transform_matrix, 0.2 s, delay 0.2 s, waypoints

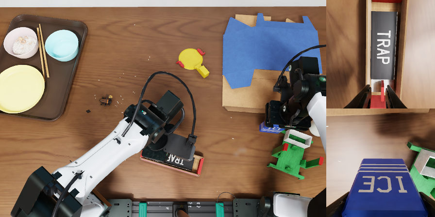R 241 -274 141, -1 -1 -100, -12 -99 1, 60. L 173 49 111, -8 -24 -97, -96 28 1, 13. Camera 18 52 908, 33 1 -94, 0 -100 -1
right matrix: 0.993 -0.119 -0.014 0.241 -0.119 -0.993 -0.010 -0.274 -0.013 0.012 -1.000 0.141; gripper: 0.060
left matrix: -0.270 -0.959 -0.082 0.173 -0.929 0.282 -0.240 0.049 0.253 0.012 -0.967 0.111; gripper: 0.013

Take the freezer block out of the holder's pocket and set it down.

right matrix: 0.997 -0.070 -0.022 0.243 -0.070 -0.998 -0.001 -0.242 -0.022 0.003 -1.000 0.102; gripper: 0.046
left matrix: -0.273 -0.959 -0.079 0.173 -0.928 0.284 -0.241 0.049 0.254 0.008 -0.967 0.111
